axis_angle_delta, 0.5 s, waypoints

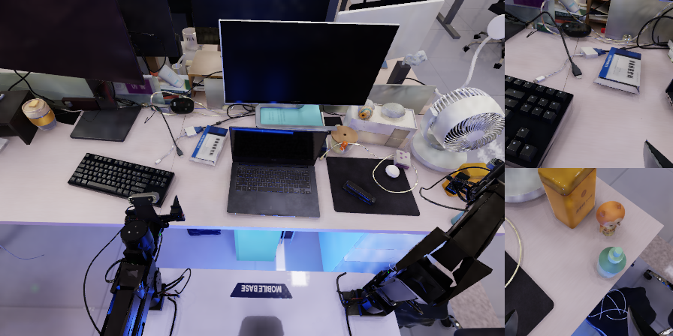R 240 -580 210, 47 -51 -72, -72 -69 2, 69. L 241 307 134, 98 3 -21, 5 -99 13, 87. Camera -167 40 850, 60 0 -80, 2 -100 2

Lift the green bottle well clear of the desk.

right position: -0.8 -7.2 -4.7; rotation: 0.69 0.63 0.35 16.0; gripper: 5.4
left position: 0.0 0.0 0.0
